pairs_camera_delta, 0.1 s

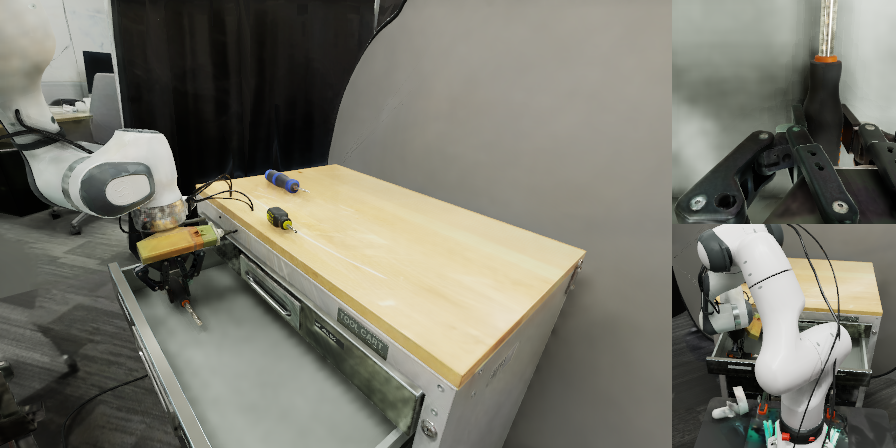R -340 150 715, 0 91 42, -76 27 -59, 30. Camera 265, 7 -91 -41

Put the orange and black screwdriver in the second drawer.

position x=-1 y=+1 z=+2 rotation rx=+1.4 ry=-1.0 rz=+0.4 grip=-25
